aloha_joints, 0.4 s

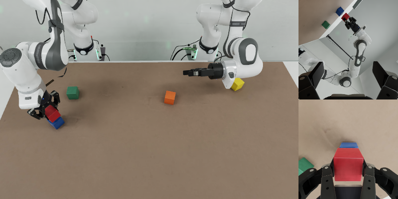R joints 4 7 -10 -120 2 128 -58, 563 -453 98, -1 1 -100, 79 -62 -1, 51. L joints -16 -4 13 -145 -91 93 7, 439 155 216, 8 -100 -1, 71 5 70, 88. Camera 1065 -45 893, -58 4 -81, 4 100 2
[-0.271, -0.073, 0.221, -2.538, -1.597, 1.628, 0.122, 1.00, 0.071, 0.126, -0.172, -2.099, 0.043, 2.236, -1.018, 0.58]

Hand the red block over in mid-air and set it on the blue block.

[-0.271, -0.073, 0.221, -2.538, -1.597, 1.628, 0.122, 1.00, 0.066, 0.113, -0.172, -2.114, 0.022, 2.250, -1.015, 0.12]
